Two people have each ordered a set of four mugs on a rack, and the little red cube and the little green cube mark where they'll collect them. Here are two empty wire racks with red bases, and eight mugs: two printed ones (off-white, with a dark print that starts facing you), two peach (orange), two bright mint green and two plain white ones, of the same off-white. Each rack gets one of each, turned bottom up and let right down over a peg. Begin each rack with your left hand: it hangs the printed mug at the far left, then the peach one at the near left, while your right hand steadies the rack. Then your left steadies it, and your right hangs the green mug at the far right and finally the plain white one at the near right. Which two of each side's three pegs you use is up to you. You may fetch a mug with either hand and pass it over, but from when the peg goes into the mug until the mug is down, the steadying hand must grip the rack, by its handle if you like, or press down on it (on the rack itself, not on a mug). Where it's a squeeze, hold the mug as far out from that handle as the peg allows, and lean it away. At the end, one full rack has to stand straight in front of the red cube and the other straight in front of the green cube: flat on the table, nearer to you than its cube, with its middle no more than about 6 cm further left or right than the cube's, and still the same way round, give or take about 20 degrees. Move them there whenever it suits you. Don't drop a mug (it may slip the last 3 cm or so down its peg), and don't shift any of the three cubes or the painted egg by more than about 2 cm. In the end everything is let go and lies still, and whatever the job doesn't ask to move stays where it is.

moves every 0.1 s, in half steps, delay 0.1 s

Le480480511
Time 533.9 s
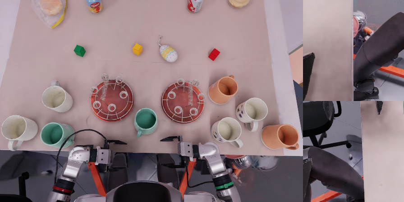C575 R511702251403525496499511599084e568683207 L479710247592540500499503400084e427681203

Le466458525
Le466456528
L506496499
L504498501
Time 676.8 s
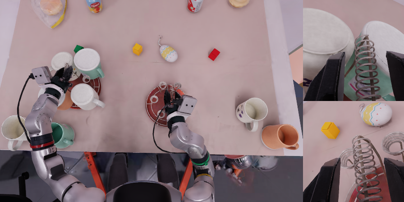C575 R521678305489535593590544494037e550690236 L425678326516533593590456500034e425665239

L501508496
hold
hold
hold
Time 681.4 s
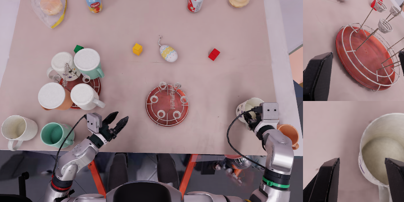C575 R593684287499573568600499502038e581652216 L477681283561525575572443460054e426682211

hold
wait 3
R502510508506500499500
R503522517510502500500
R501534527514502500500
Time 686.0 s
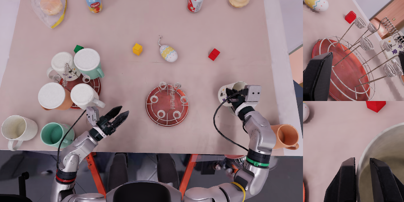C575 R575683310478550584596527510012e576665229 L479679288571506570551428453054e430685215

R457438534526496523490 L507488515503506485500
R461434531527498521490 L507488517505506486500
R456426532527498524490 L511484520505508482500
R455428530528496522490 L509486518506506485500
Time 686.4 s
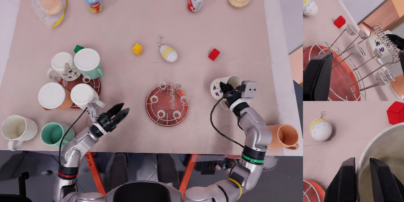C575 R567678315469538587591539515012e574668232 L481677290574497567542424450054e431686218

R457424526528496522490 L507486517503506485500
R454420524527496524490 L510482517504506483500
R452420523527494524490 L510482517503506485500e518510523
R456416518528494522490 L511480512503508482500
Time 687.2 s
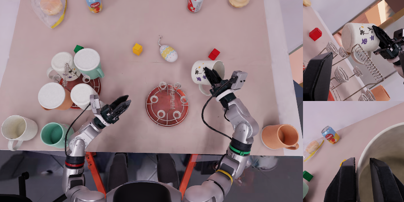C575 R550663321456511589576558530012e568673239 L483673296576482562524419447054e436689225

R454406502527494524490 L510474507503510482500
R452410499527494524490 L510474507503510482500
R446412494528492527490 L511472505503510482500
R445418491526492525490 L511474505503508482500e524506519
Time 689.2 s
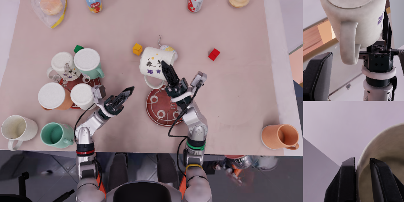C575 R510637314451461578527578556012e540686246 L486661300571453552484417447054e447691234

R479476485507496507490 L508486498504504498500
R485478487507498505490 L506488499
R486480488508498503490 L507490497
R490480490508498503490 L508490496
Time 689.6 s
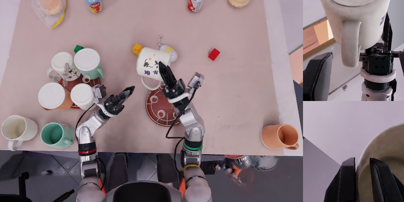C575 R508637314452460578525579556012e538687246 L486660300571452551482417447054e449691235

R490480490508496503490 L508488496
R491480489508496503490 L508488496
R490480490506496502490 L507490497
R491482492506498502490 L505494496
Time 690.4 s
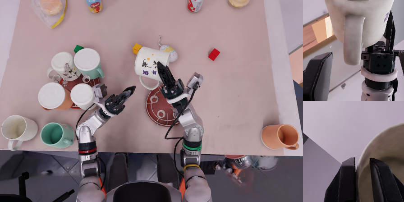C575 R507634312451457576523577559012e538687246 L487659300572451549481418446054e449691235

hold
hold
hold
L515498506507500497500
L528494512512498494500
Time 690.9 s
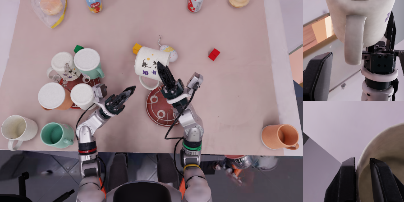C575 R507634312451457576523577559012e538687246 L488658300572450549480419445054e449691236

L542496520516496491500
L544498521515496493500
L541500519513498495500
L546490518507498497500
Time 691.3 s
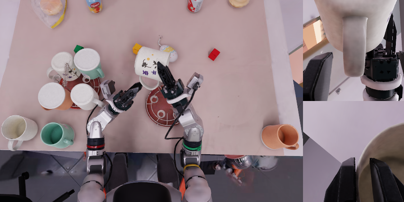C575 R507634312451456576523577559012e538687246 L494656302568441544476426437054e455690239

L555480519
L540484513501498503460
L519498508499498504460
L506506502498500503460
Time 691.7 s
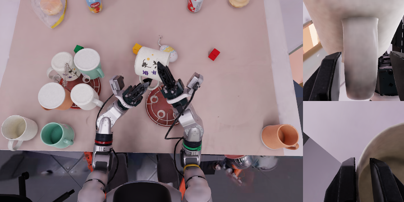C575 R506634312451456576523577559012e538687246 L501653305567440543476427436030e459688242

L504500498500502500479
R501502503 L505500496500502500481
R501502503 L504500498500502500481
R501502503 L504500498500502500481
L504500498
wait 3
R502502501498500499529
R502502501498500499529
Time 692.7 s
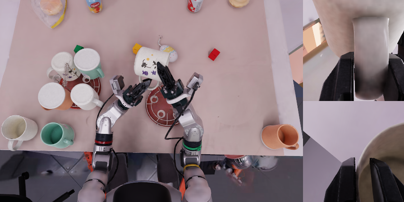C575 R506634312451456575523577560012e537687246 L501653305567440544477427436019e459688242

R498504499498498499521
R499508502 L495496504
R497508501 L496496502
R499506502 L497496501
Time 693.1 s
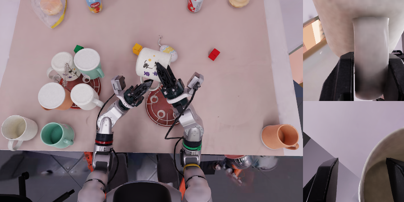C575 R507633312451456575523577560040e537686246 L502654305568441544477426437019e459688242

L497496501
R501502498 L497498501
L498498499
R512504489 L491500503
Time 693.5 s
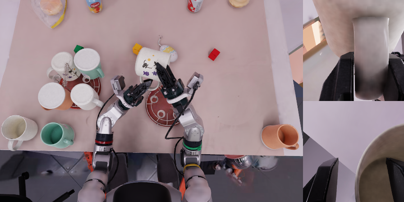C575 R507634312451457576523577559040e538686246 L502653305568441544477426436019e459688242

R524506480 L482500505
R533508470 L474502506
R537506465 L470502508
R534508468510500485467 L483504510505502513490
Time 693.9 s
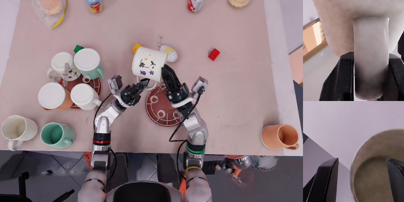C575 R511636309451458576523578558040e541688243 L499654306568441544477427436019e457688243

R532510476516502470467 L498508513509502526490
R522514479517500461481 L507512515511502537490
R516516480516496460500 L511518512510504538490
R511518481514494459500 L505516513510504538490
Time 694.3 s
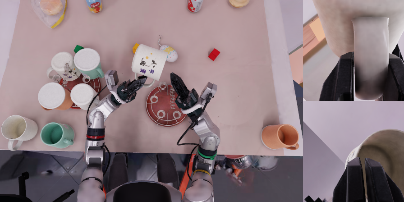C575 R516639305443461573536568564004e550688240 L498654308577450539488428432019e453683247

R511520484512494458500 L501516513510504538490
R507524486508494457500 L496514512510504538490
R507524486507492459500 L493514510510502538490
R505522486507492459500 L490512510510502538490
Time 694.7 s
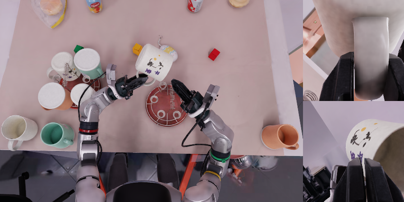C575 R517641301432471567548553570003e559684238 L499656310587465534501431427019e449677251

R502520490505492457500 L486510510509502540490
R501512496505492457500 L486510510507504539490
R498510499505492457500 L487512508508504537490
R499516502505494457500 L489512509508502537490
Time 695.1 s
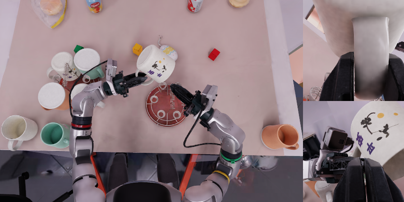C575 R516644299422488561554536576003e566676239 L498658310594485529514438423019e445670254

R502520504505496457500 L489512512510502538490
R507530505504494456500 L488510514511502537490
R509538504501494457500 L485510514511502537490
R512552504498492457500 L483510515511500537490
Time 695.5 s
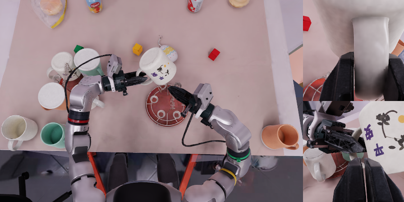C575 R515648298418511555557515581003e570667241 L498661311597509524525449417019e445661258

R515560503495490458500 L483508515513500538490
R519572504491492460500 L481506516513500538490
R523572506489494463500 L479504517512500535490
R520550506493496475500 L480502515508498523490
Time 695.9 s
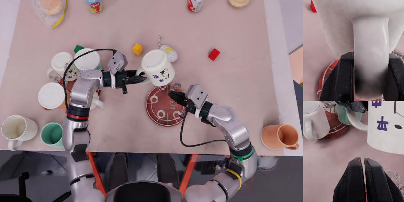C575 R516660297419535547552505585003e572662241 L497662312593530521532463413019e446654260

R513538509497500486500 L480500515506496516490
R506534512 L481494514505496513490
R504530512 L482490512506496512490
R500522510 L485492511506496509490
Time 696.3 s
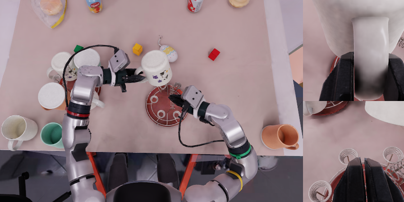C575 R517670297422544544551504586003e572662240 L496663313589540521534469411019e447650260

R502514511506502499500 L485492511505494506490
R502510511 L485490511505494503490
R505508511 L488488511505494503490
R505508511 L488488511505494503490
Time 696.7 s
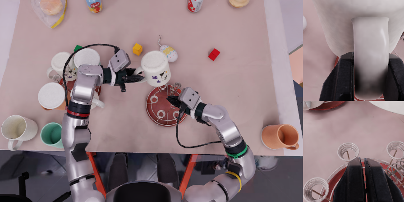C575 R516674297422544544550503587003e572664240 L495664313587544521536472411019e448649261

R506514509 L488488511505496503490
R507518507 L486490510503496502490
R510520507497504498500 L488488511503494502490
R511520505495504497500 L489490509503494499490
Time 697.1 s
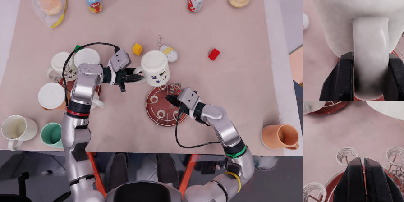C575 R515674298421541545549500587003e572665239 L494664313586546521536474410019e448648261

R512518504493506495500 L490488510503494499490
R510518502493506495500 L490488510504494498490
R512518504492506497500 L492490509
R512518504492506497500 L495494504
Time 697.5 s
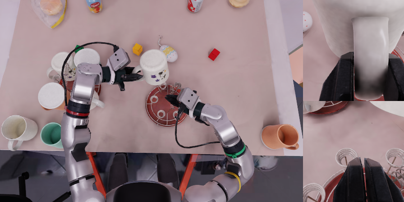C575 R514674298421541545549499587003e572665239 L494663314585546523538475411019e448648261

R512518504492506497500 L496498502
R512518504492506497500
R512518504492506497500
R512518504492506497500
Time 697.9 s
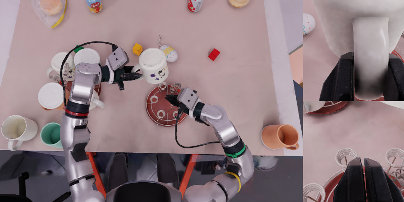C575 R514674298421541545549499587003e572665240 L493662315585546524538476411019e448648260

R512518504492506497500
R513518502492506497500 L500506500
R513518502494506498500 L500512500
R512518504492506497500 L502514501498502499490
R512518504492506497500 L504514501
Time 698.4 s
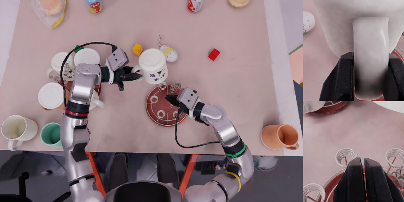C575 R514674298421541545549499587003e572665240 L493663315586546524538475411019e447649260

R513518502492506497500 L503514499499502497490
R513518502492506497500 L503516499
R513518502492506497500 L506516499
R513518502492506497500 L506512499
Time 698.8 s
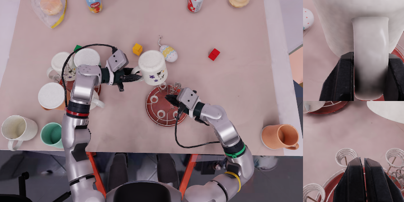C575 R514674298421541545549499587003e572665240 L493666315586545523538474411019e447650260

R515518503492506497500 L506514499499502497490
R515518503492506497500 L508512498
R513518502492506497500 L507512500
R513518502492506497500 L506512499499502497490
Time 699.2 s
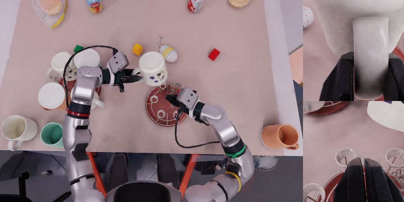C575 R514674298421541545549499587003e572665240 L493669315587544523537474411019e447652260

R513518502492506497500 L506512499
R515518503492506497500 L507514497
R515518503492506497500 L508514496499502497490
R513518502492506497500 L509512497
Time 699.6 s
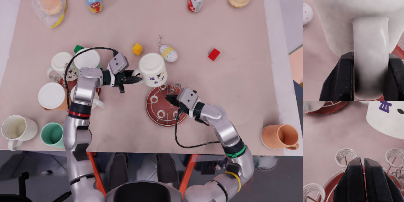C575 R514674298421541545549499587003e572665240 L493671315587544523537473411019e447653260

R513518502492506497500 L511510495
R513518502492506497500 L509512497
R515518503492506497500 L508512496499502497490
R515518503492506497500 L509510497501500498490
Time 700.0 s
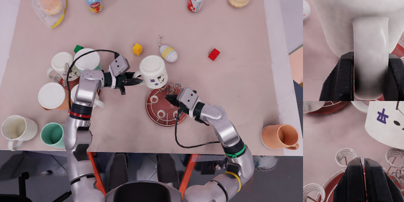C575 R514674298421541545549499587003e572665240 L493674314587543522536472411019e447656260

R513518502492506497500 L512512494503502499490
R513518502492506497500 L513512492503502502490
R513518502492506497500 L512510494
R515518503492506497500 L511510495505502503490
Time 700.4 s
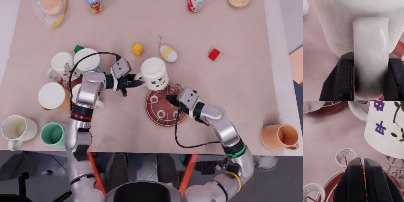C575 R514674298421541545549499587003e572665240 L495677314587544522536474411019e446658259

R515518503492506497500 L508510496
R513518502492506497500 L509510494505500503490
R513518502492506497500 L508510496505500506490
R513518502492506497500 L506510495505500506490
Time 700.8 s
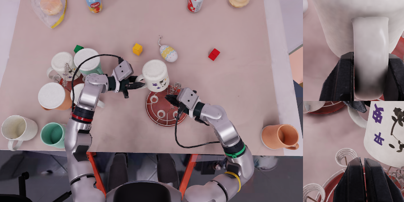C575 R514674298421541545549499587003e572665240 L496680313586545523537476410019e446660258

R515518503492506497500 L506512495507502507490
R515518503492506497500 L506516495507502507490
R513518502492506497500 L506516495508500510490
R513518502492506497500 L505514496509500508490
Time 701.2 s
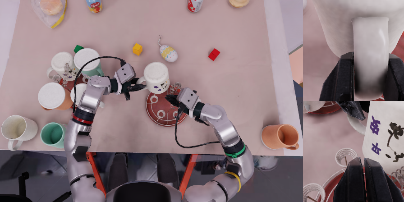C575 R514674298421541545549499587003e572665240 L496682312585547525537481409019e445661258

R513518502492506497500 L505514496506500509490
R515518503492506497500 L504516498508500510490
R515518503492506497500 L503516499508500510490
R515518503492506497500 L501518498509502511490
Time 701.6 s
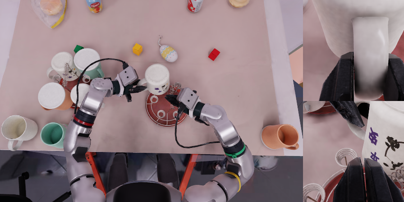C575 R514674298421541545549499587003e572665240 L497684311582551527538486409019e444663257

R513518502492506497500 L501516498509500511490
R513518502492506497500 L501516498509500511490
R513518502492506497500 L503516499509500511490
R515518503492506497500 L500516500508500510490
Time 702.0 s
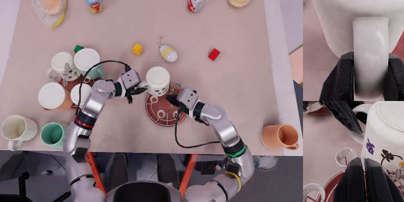C575 R514674298421541545549499587003e572665240 L497687311579554528538492408019e444664256

R515518503492506497500 L500516500506500509490
R515518503492506497500 L500516500505500506490
R513518502492506497500 L502516501507500505490
R513518502492506497500 L502516501507500505490
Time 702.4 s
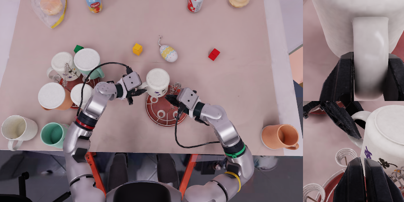C575 R514674298421541545549499587003e572665240 L497690310577557530539496408019e444665256

R513518502492506497500 L502514501507502505490
R515518503492506497500 L504516501505502503490
R515518503492506497500 L504516501
R515518503492506497500 L503516499
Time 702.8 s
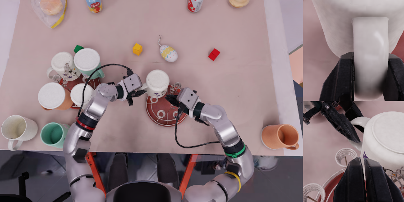C575 R514674298421541545549499587003e572665240 L497693310576558531538499408019e443666255

R513518502492506497500 L502516501
R513518502492506497500 L503516499
R513518502492506497500 L504518501
R515518503492506497500 L504518501
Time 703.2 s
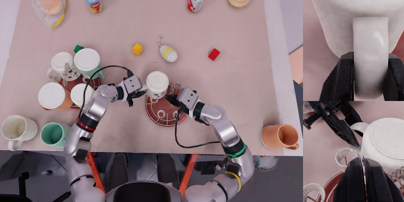C575 R514674298421541545549499587003e572665240 L497695310576558531538499408019e444667255

R515518503492506497500 L504516501504500498490
R515518503492506497500 L503516499
R513518502492506497500 L501514498
R513518502492506497500 L501512498
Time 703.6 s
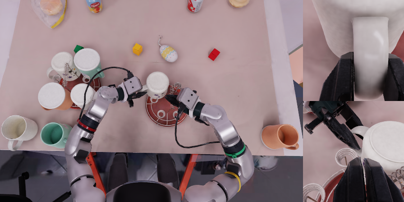C575 R514674298421541545549499587003e572665240 L497697310577556532538501407019e444669254

R513518502492506497500 L501512498
R515518503492506497500 L499512497
R515518503492506497500 L499512497
R515518503492506497500 L499512497
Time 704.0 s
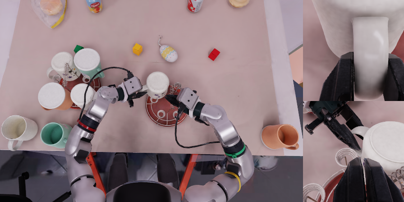C575 R514674298421541545549499587003e572665240 L497697311577555532538501407019e444669254

R513518502492506497500 L499512497
R513518502492506497500 L500500500500500500490
R513518502492506497500
R515518503492506497500
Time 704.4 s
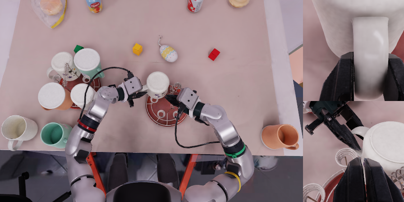C575 R514674298421541545549499587003e572665240 L497697311577555532538501407019e444669254

R515518503492506497500
R513518502492506497500 L500500500500500500518
R513518502492506497500 L500500500500500500518
R513518502492506497500 L500500500500500500514
R515518503492506497500
R515518503492506497500
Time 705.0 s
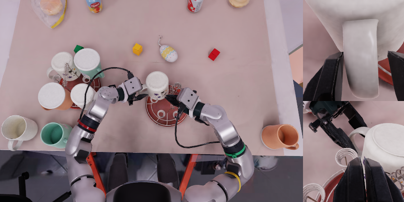C575 R514674298421541545549499587003e572665240 L497697311577556532538501407036e444669254

R515518503492506497500
R513518502492506497500
R513518502492506497500
R513518502492506497500
R515518503492506497500 L483476496
R515518503492506497500 L470456491
R517484497496504499500 L462440481503502495500
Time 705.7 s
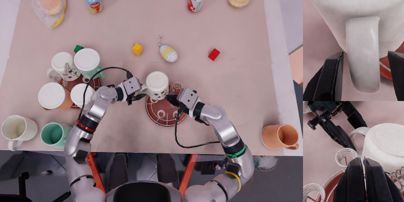C575 R514674298421541545549499587003e572665239 L495696310576556533538502408036e442669253

R521450490500500500500 L466434472510508490500
R549454493502510501500 L483452471516510484500
R569460499505518503500 L500472476518512481500
R579478501505524503500 L509480480521512480500
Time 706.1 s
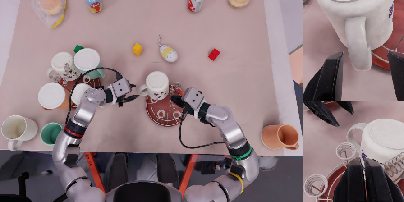C575 R518671297422544545550501586003e573662238 L489688307579552533536505407036e435667250

R580478504506526502500 L505480482521510480500
R583482507506526502500 L506480480521510480500
R586482506506528499500 L506478480522510479500
R590484507503530499537 L508476479522512479518
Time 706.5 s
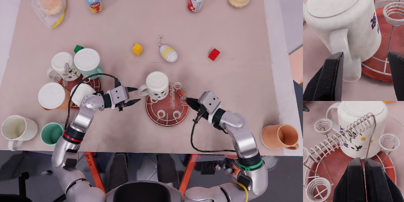C575 R534672295431547555564503577003e578661229 L491686302587537532530512405036e433672245

R592486508503530499537 L509474477522512479518
R593488506503530499522 L510476475520510478510
R565484508506520499500 L504482483515506486500
R566486507504520498500 L503482482515506486500
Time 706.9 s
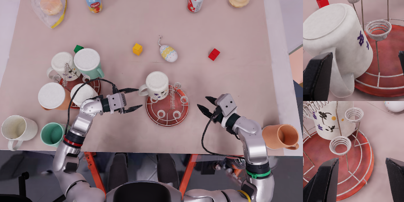C575 R547674295440549563575506566039e579660222 L493683299593523530526520405054e433676241

R577492502501524498500 L502480477516508484500
R593498499497530498500 L502480472518508481500
R597496497497532498500 L503476471519508479500
R597496494497532498500 L503474468520508478500
